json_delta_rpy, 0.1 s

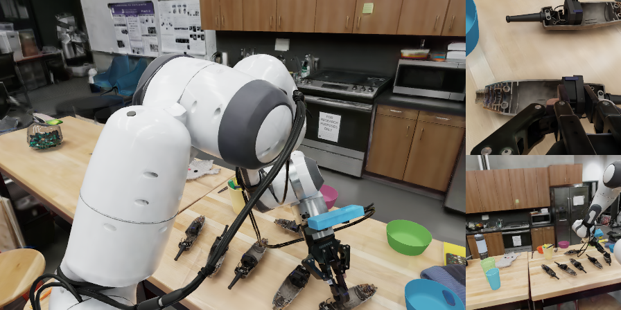R 444 -222 61, -41 -56 -72, -83 56 3, 21. Camera -125 -305 676, 76 48 -43, 52 -85 -4

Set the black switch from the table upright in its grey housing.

{"arm": {"grip": 0.00}}
